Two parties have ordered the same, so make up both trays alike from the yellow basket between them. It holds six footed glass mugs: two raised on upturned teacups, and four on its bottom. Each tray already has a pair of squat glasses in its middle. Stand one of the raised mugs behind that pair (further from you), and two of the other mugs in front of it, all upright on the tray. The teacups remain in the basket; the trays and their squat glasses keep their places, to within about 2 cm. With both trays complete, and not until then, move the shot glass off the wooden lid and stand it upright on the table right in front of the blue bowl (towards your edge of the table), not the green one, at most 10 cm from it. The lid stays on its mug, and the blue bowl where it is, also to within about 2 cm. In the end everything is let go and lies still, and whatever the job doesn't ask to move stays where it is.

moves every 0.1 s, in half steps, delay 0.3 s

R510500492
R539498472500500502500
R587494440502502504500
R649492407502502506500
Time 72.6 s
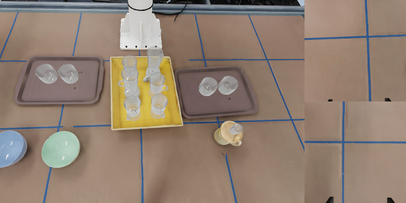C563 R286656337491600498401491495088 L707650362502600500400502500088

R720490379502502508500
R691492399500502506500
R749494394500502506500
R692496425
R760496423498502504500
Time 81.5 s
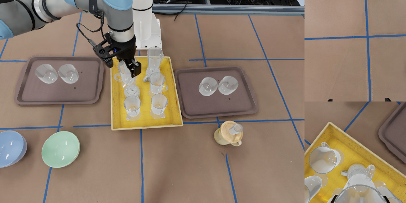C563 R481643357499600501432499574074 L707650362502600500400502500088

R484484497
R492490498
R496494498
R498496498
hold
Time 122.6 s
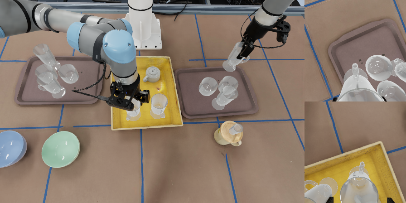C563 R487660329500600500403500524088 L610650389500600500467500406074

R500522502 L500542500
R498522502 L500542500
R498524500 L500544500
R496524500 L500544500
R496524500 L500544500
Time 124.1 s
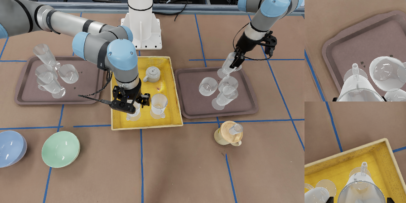C563 R488669329500600500403500524088 L610668389500600500467500405074

R496524502 L498526500
R496520500 L498520500
R496516500 L498514500500500500514
R496510500 L498510500500500500514
R496508500500500500460 L498506498500500500514
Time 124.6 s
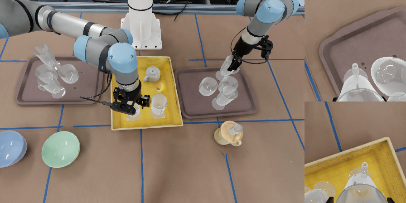C563 R488672329500600500403500524088 L610673389500600500467500405074

R496504500500500500460 L498504498500500500514
R496504500500500500460 L498502498500500500514
hold
R498484500500502500460 L500482500
R498466500500502500460 L500466500
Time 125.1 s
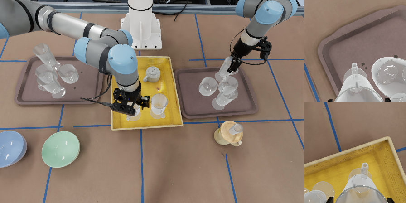C563 R488673329500600500403500524074 L610674389500600500467500405088

R498430500500502502460 L498430498
R500396498 L494398496
R482366507500504500490 L471380473500502500500
R463348520500508500490 L446372451
R430354539500516498490 L421374426500504500500
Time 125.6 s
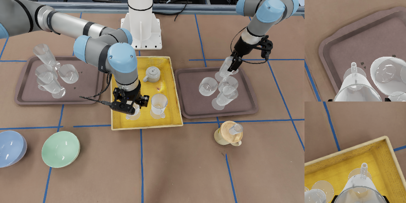C563 R487667330499600500403499525073 L610668388500600500467500405088

R401364553500522498490 L404378409500506500500
R412402546500520500490 L421408426
R401408551498522500490 L416412422
R393410557498524500490 L412412418500506502500
R381404564498528500490 L400406407500506502500
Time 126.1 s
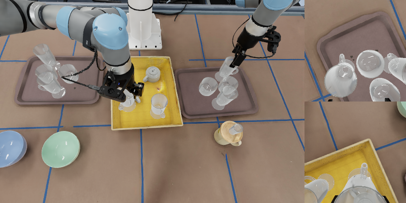C563 R479649334500600501405500531073 L600652379500600500466500406088

R368398572500530500490 L393400399500506502500
R397420555500524500490 L418422420
R428442539500516500490 L443444445
R459464522500510500490 L469466470
R477480511 L485482485
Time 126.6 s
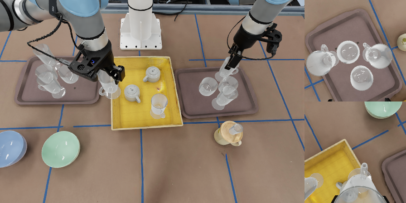C563 R461635344499600500410499544073 L585638365500600500463500407088

R490488504 L496492494
R494492500
R498494498 L506504504
R500496498 L508508506
L506508506
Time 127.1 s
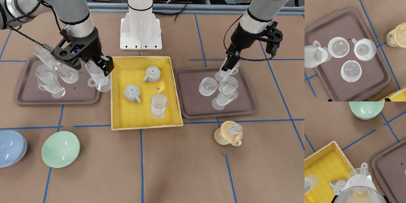C563 R457632346499600501412499547073 L581634361499600500462500407088

L504506506
L500504504
hold
hold
hold
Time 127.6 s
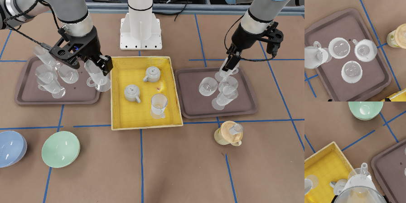C563 R457631346499600500412499548073 L582635362500600500463500407088

hold
hold
hold
hold
hold
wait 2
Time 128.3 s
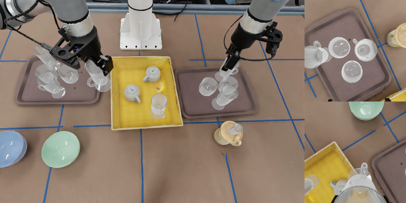C563 R457632346499600500412499547073 L582635362499600500462500407088

R492508506
R475524521500502500490
R448548544500506500490
R414572572500510500490
R383590600500514500490
R356596629500518500490
R332590652500522500490
R320572669500524500490
R359546635500520500490
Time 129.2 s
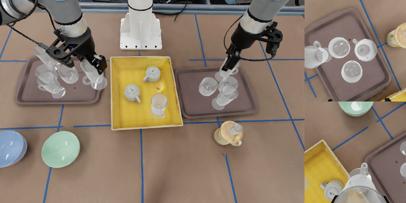C563 R446641356499600500414499551073 L582635362500600500462500407088

R359524639500520500490
R363502640500520500490
R363484646500522500490
R367466644498522500490
R384454629498520498490
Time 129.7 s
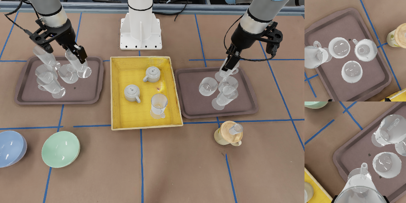C563 R421650380499600500421499561073 L582635362500600500462500407088

R407450606498518498490
R434456577500512498490
R460468550500508500490
R477478529
R489488515
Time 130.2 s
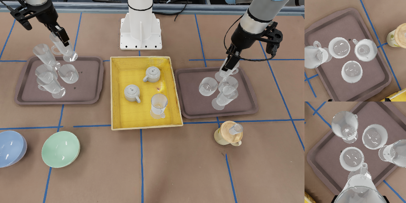C563 R405645397500600500427500568073 L582635362500600500462500407088

R494494506
R498496502
hold
hold
hold
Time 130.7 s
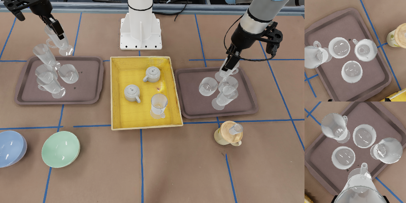C563 R402643400500600500428500570073 L582635362500600500462500407088

hold
L492504494
L469520472
L433542445500502498500
L390566415
L343584390500504498500
L302596376500506498500
L335576402
L312578403
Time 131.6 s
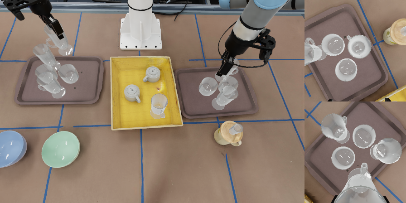C563 R402643400499600500428500570073 L573640355500600500462500408088

L296574410500504500500
L276574415500504500500
L271566427500504502500
L292554444
L338538462
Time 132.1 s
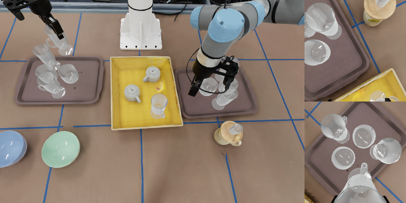C563 R402643400500600500428500570073 L541654338501600500459500409088

L391524477
L434514489
L466508494
L484504497
L492502500
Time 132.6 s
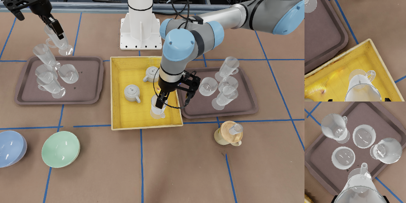C563 R402643400500600500428500570073 L519659332500600500458500409088

L496502500
hold
hold
hold
hold
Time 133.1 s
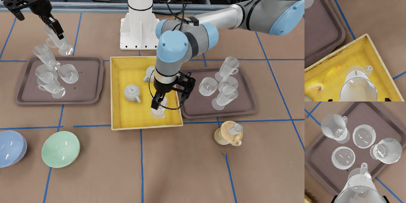C563 R402643400500600500428500570073 L517660332500600500458500409088

hold
R500512502 L500504500
R500522502 L500508500
R498532502 L498512500
R498540502 L498514500
R498544500 L500516500
R498546500 L500518500
R498546500 L500518500
R498546500 L502520500
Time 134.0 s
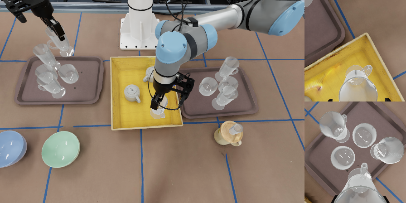C563 R402647401500600500428500570073 L516661332500600500458500409088

R498546500 L502520500
R498546500 L502520500
R498546500 L502520500
R498546500 L504520500
R498546500 L504520500
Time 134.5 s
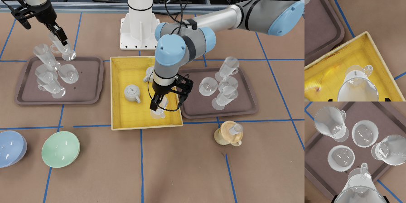C563 R402654401500600500428500570073 L516664331500600500458500409088

R498546500 L504518500
R498546500 L504518500
R498546500 L504518500
R500548500 L502520500
R500548500 L502520500
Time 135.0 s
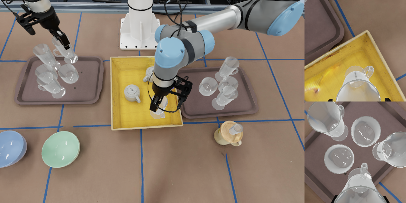C563 R402660401500600500428500570073 L516666331500600500458500409088

R500548500 L502520500
R500546500 L504520500
R500546500 L504520500
R500546500 L504520500
R500540500 L504522500
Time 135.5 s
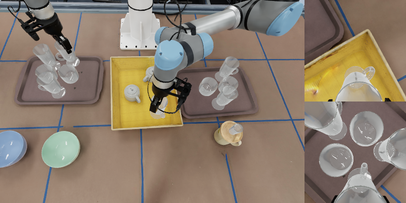C563 R402667401499600500428500570073 L516669331500600500458500409088

R500536500 L504524500
R500528500 L504522500
R500522500 L502518500
R500514500500500498515 L502514502
R502510500500500498515 L502510502
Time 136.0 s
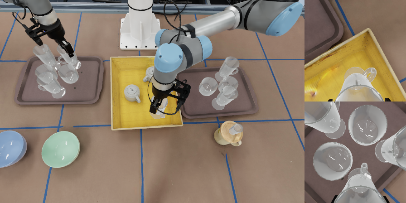C563 R402673401499600500428500570073 L516671331500600500458500409088

R502504500500500500515 L504508502500502500460
R500502500500500500515 L504504500500502500460
R498502502500500500514 L504504500500502500460
R498502502 L504502500
R500486500 L504488500500500498460
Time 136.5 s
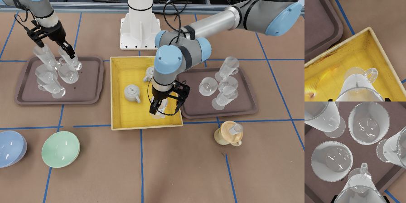C563 R402675401500600500428500570088 L516673331500600500458500409088

R498472500 L502472500500500498460
R500440500 L504442500500500498460
R500412498 L502412498500500500460
R519394481500494500500 L513386511500492500490
R536382466500488500500 L527372525500486502490
